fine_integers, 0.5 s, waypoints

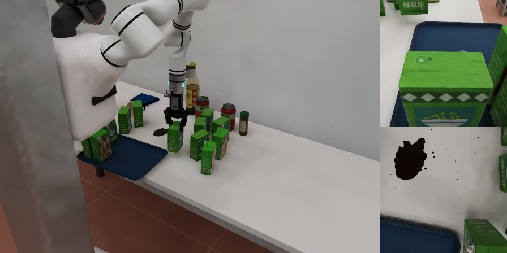R 305 -149 125, -8 -2 -100, 16 -99 1, 33. L 196 149 15, 0 -72 -69, -100 1 0, 0. Camera -659 -744 788, 75 42 -51, 49 -87 0
30543,-14937,12455,31146,2569,-1330,3322,19556,14895,1530,17412,-17553,7435,0

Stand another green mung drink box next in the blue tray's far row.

25258,2255,12232,31870,147,-1331,0,19557,14895,1531,17400,-17562,7423,0
